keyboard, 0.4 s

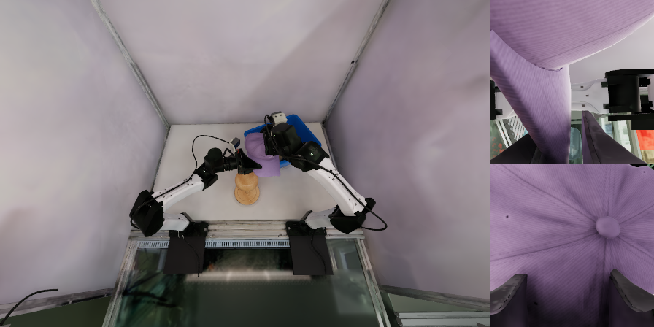R 96 603 454, -27 52 81, 95 1 32, 37. L 44 656 375, 98 1 20, 3 -99 -10, 15. Camera 976, -2 86 51, 100 2 0

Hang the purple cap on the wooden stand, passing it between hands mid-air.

R> x37 L> f1 w1 x15
